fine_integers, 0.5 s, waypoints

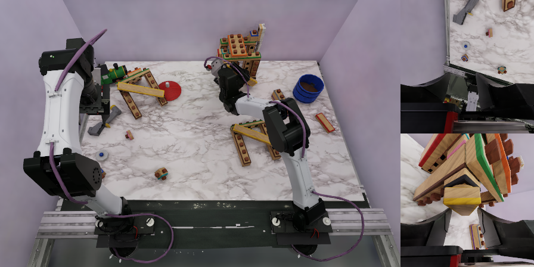R 594 -133 97, 94 -25 -23, 3 -60 80, 68. L 277 386 245, 16 27 -95, 16 -96 -24, 65. Camera -107 49 848, 48 -1 -88, -1 -100 0
59381,-13304,9721,19050,6920,13078,6784,27696,38577,24487,-28599,-2033,-2659,6542

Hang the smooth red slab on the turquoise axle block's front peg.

59579,-13265,9657,19057,7130,13131,6752,27703,38569,24460,-28602,-2032,-2654,6446
